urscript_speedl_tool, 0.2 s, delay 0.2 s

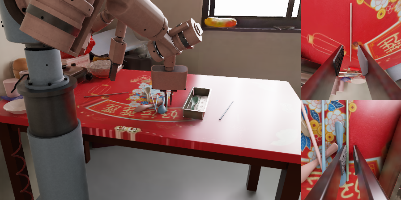R 83 473 1116, 2 95 31, 100 0 -7, 14. L -190 398 1255, -22 97 -6, 30 1 -95, 29. Camera 493, 0 38 92, 100 0 0

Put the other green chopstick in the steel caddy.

speedl(in_tool([0.031, 0.003, -0.028, 0.01, 0.12, -0.01]), a=5) # right
rq_move(190) # right
speedl(in_tool([0.000, 0.000, 0.000, 0.00, 0.00, 0.00]), a=5) # left
rq_move(163) # left
